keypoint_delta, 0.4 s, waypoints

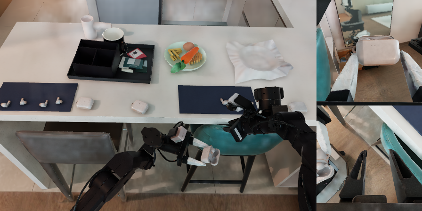R 253 681 440, -45 78 44, 70 0 71, 33. L 172 727 356, 93 -9 -35, -35 1 -94, 59. Camera 751, 2 79 61, 100 -2 0

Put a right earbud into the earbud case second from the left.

R518536536514441597546441566 L500500500514500538486501462
